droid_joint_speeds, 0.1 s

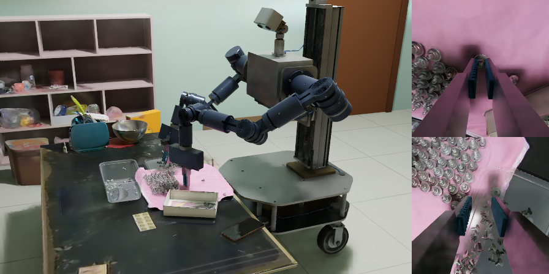R joints 144 -94 27 78 31 -91 -135, 488 -144 51, 34 12 -93, 34 -94 0, 26. L joints -137 -117 150 -46 -29 92 90, 455 71 26, 0 1 -100, -50 87 1, 10. Camera 958 1674 848, -33 -88 -34, -94 35 0

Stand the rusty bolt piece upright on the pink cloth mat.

[0.15, -0.07, 0.06, -0.33, 0.22, -0.01, -0.15, 0.72, 0.02, 0.00, 0.01, 0.04, 0.01, -0.04, 0.01, 1.00]
